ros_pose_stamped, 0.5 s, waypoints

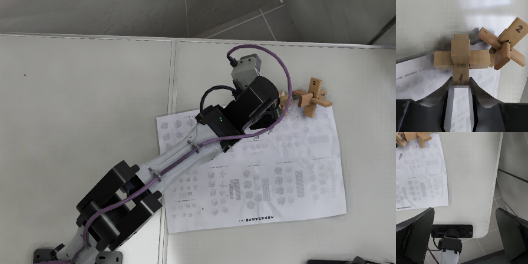R 274 -354 309, 47 0 -88, 2 -100 1, 87. L 368 -124 49, 48 -51 -72, 6 -80 60, 19. Camera 146 42 1028, 17 1 -99, 4 -100 0
right_pose: {position: {x: 0.2736, y: -0.3540, z: 0.3090}, orientation: {x: 0.970, y: 0.011, z: 0.243, w: 0.005}}
right_gripper: {position: 0.0870}
left_pose: {position: {x: 0.3676, y: -0.1244, z: 0.0492}, orientation: {x: 0.921, y: 0.106, z: 0.224, w: 0.301}}
left_gripper: {position: 0.0187}

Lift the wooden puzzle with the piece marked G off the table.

right_pose: {position: {x: 0.2791, y: -0.3272, z: 0.2883}, orientation: {x: 0.977, y: -0.045, z: 0.195, w: -0.071}}
right_gripper: {position: 0.0523}
left_pose: {position: {x: 0.3265, y: -0.0877, z: 0.0896}, orientation: {x: 0.934, y: -0.100, z: 0.206, w: 0.273}}
left_gripper: {position: 0.0000}
